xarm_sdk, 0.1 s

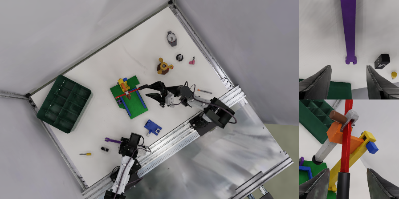R 324 -87 222, 43 89 17, 68 -45 59, 49. L 161 223 62, 17 16 -97, -70 71 -1, 42. Camera 205 -15 1425, 6 -4 -100, -56 -83 0
right.set_servo_cartesian([324.4, -86.7, 221.6, 73.6, -52.4, 167.1])
right.set_gripper_position(488)
left.set_servo_cartesian([161.2, 223.2, 62.1, -179.7, 13.7, -135.2])
left.set_gripper_position(422)

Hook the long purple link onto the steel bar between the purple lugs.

right.set_servo_cartesian([324.5, -86.7, 221.7, 73.6, -52.3, 167.1])
right.set_gripper_position(490)
left.set_servo_cartesian([164.9, 225.7, 48.0, -179.2, 14.3, -135.1])
left.set_gripper_position(427)
